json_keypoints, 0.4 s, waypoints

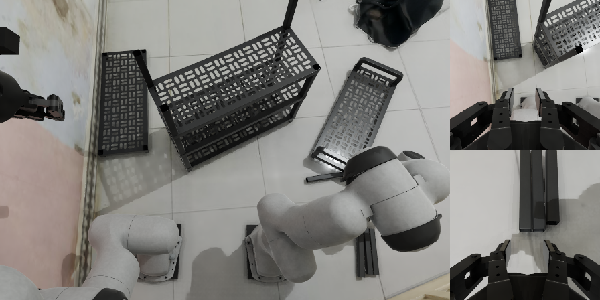R 85 -643 54, -51 5 -86, 8 100 1, 43. L 180 279 747, 28 0 -96, 1 -100 0, 30. Camera -50 -39 1190, 35 0 -94, 1 -100 1
{"right": {"points": [146.7, -648.9, 157.1, 82.8, -673.9, 53.7, 87.7, -611.4, 54.6]}, "left": {"points": [146.2, 278.2, 862.1, 179.8, 253.6, 746.9, 179.5, 303.5, 746.9]}}

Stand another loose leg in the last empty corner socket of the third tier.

{"right": {"points": [132.3, -649.5, 130.1, 69.8, -675.7, 26.2, 74.5, -613.1, 26.6]}, "left": {"points": [146.0, 278.3, 862.0, 179.7, 253.7, 746.8, 179.4, 303.5, 746.8]}}
